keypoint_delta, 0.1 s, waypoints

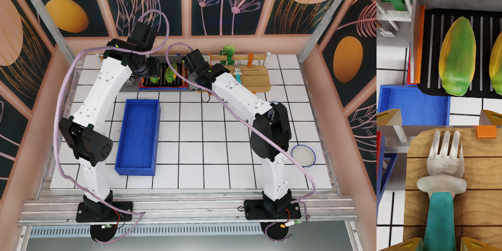R 48 774 628, 0 78 63, 100 -1 1, 26. L -152 671 594, -1 84 54, 100 -2 5, 48. Camera 945, 0 88 48, 100 0 0

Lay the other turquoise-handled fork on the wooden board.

R501508502515497502482498502 L500500501505500498496500498
